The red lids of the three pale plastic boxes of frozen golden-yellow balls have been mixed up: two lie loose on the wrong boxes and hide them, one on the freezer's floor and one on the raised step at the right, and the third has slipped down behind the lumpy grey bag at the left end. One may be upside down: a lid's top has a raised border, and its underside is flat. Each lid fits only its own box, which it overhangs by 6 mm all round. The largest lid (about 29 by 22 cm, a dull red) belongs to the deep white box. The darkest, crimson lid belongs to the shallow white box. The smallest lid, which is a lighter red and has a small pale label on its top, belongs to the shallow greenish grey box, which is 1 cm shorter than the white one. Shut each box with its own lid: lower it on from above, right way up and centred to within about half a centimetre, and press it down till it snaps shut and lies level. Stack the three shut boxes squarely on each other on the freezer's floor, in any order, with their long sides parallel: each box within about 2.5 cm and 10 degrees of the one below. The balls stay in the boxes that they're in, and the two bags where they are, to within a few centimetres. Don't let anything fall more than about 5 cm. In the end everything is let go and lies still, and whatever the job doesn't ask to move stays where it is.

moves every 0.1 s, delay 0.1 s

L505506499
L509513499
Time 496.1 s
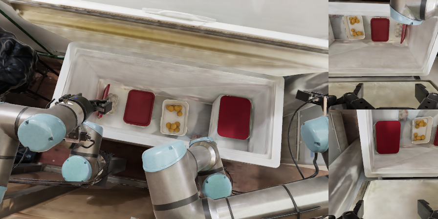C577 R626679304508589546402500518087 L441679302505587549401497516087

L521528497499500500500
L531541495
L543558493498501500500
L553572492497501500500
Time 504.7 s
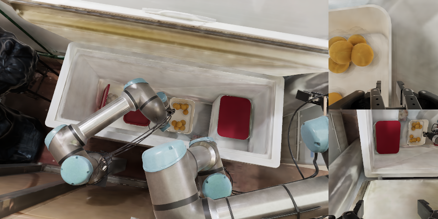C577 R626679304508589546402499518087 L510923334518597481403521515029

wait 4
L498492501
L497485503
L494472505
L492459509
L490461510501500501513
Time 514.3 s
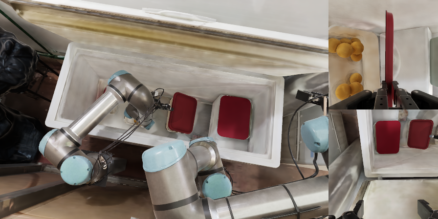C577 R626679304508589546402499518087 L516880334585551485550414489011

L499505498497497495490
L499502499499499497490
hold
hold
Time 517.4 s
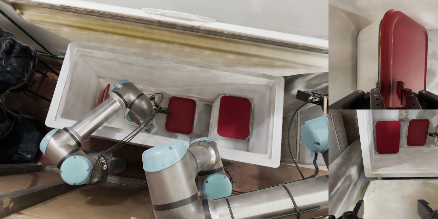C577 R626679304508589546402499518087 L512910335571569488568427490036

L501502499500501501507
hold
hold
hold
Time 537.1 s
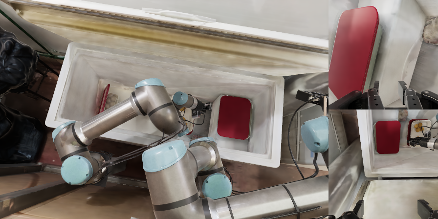C577 R626679304508589546402499518087 L577849326571569490430571495036

L517484488506518475500
L511490492504512483500
L506494496503507490500
L503497498501504494500
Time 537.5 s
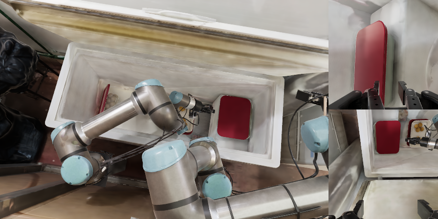C577 R626679304508589546402499518087 L581846323582555482446584507036

L501498500501502497500
hold
hold
hold
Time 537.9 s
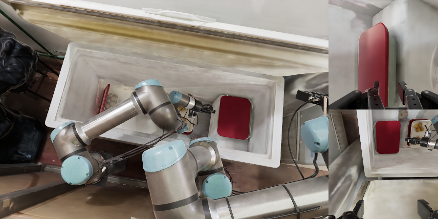C577 R626679304508589546402499518087 L582845322583553481448585509036

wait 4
L508504498
L515508495
L527515492
L537520488
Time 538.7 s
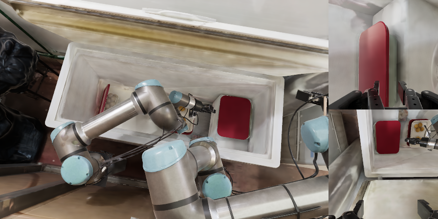C577 R626679304508589546402499518087 L583846322583553481448585509036

L537521489
L534520490
L529517491
L525515492
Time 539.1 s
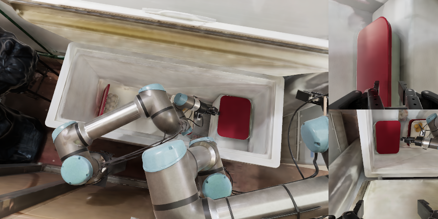C577 R626679304508589546402499518087 L592851320583553481448585509036

L519511494499500500463
L513508496499500500463
L508505497500500500463
L504503498
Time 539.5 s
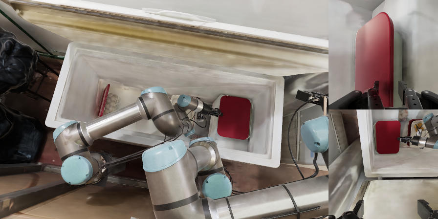C577 R626679304508589546402499518087 L596853319583552481448585508028

L502502498500500500471
L501501498500500500483
L501501498500500500483
L501501498500500501483
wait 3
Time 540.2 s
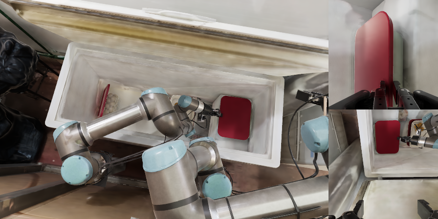C577 R626679304508589546402499518087 L597854318583553481448585509017

hold
hold
hold
hold
L499500500500500500514
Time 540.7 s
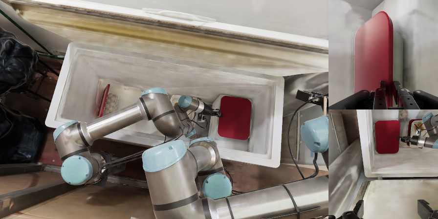C577 R626679304508589546402499518087 L597854318583553481448585509017

L499500500500500500513
L499500500500500500513
L499500500500500500513
L499500501500500500512
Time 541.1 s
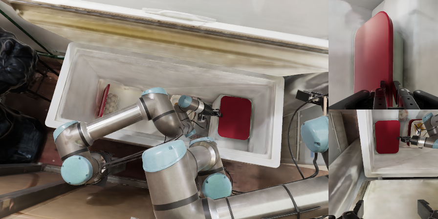C577 R626679304508589546402499518087 L597854318583553481447585509030

hold
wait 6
L502501499
L504501499
L504502499500500500470
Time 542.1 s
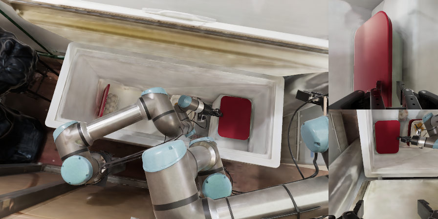C577 R626679304508589546402499518087 L597854319583553482448585509029

L504502498500500500470
L503502498499500500470
L502502498
L502502498499500500478
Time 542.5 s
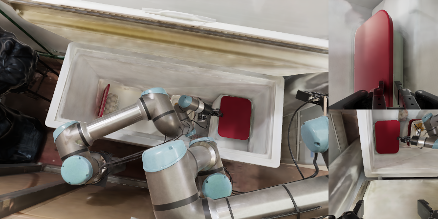C577 R626679304508589546402499518087 L597854319583553482448585509018

L501502498500500500482
L501502498500500501482
L500502498500500501482
L500502498
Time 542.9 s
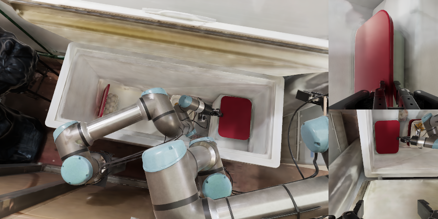C577 R626679304508589546402499518087 L598854318583552481448585508018

L499502499
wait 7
L500495499
L500488499
L501475499
L504462499
L510447499
L514438499
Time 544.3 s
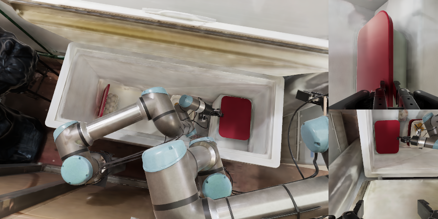C577 R626679304508589546402499518087 L598849318583553481447585508016

L519433498
L522430498500500499484
L518438498500500499485
L513446499500500499486
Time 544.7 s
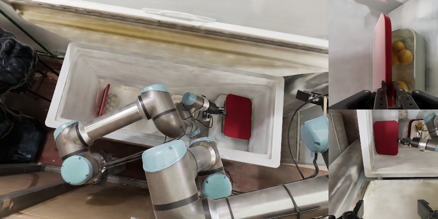C577 R626679304508589546402499518087 L602833317583553481447585508012

L508461499501500499487
L505474500501500500488
L503484500501500500488
L502490500
